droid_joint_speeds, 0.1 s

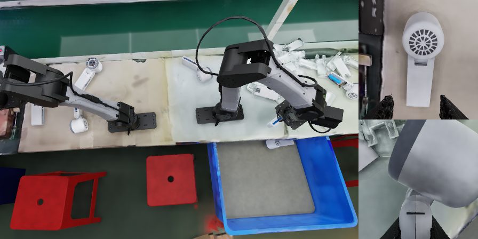R joints -113 78 49 -54 -17 -53, -48 -423 82, 22 -22 -95, -85 -51 -8, 20. L joints 82 120 107 -74 15 78, 94 590 120, 26 1 -97, 6 -100 1, 43. Camera -247 12 859, 27 -3 -96, -10 -100 0

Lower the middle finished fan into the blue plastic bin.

[-0.45, 0.37, 0.20, 0.10, -0.06, -0.20, 1.00, 0.00, 0.00, 0.00, 0.00, 0.00, 0.00, 0.53]
